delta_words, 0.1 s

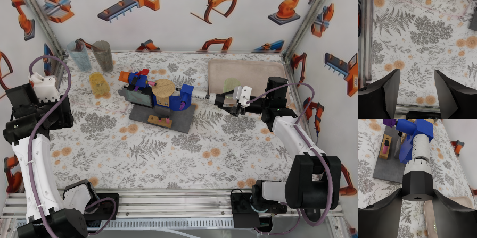R 175 747 499, -92 21 34, 22 -44 87, 43. L -373 720 406, -7 71 70, 99 0 10, 51. Camera 954, 2 87 49, 100 -2 0

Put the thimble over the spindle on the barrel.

R right 4 down 2 away 4 tipaway 2 cw 2 tipright 1 close 43 L right 0 tipaway 0 open 1
